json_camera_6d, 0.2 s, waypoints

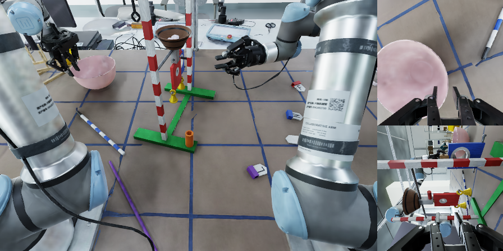R 107 -227 728, -95 23 -20, 2 69 73, 31. L -474 -225 840, 8 58 81, -39 77 -51, 32. Camera 579, -2 -68 -73
{"right": {"position": [0.107, -0.227, 0.728], "rotation": [-0.304, -0.689, 0.657, 0.016, 0.686, 0.727], "gripper": 0.031}, "left": {"position": [-0.474, -0.225, 0.840], "rotation": [0.917, 0.278, -0.286, -0.391, 0.767, -0.509], "gripper": 0.032}}

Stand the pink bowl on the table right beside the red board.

{"right": {"position": [0.107, -0.227, 0.728], "rotation": [-0.305, -0.689, 0.657, 0.016, 0.686, 0.727], "gripper": 0.032}, "left": {"position": [-0.471, -0.197, 0.867], "rotation": [0.917, 0.277, -0.287, -0.391, 0.766, -0.511], "gripper": 0.032}}
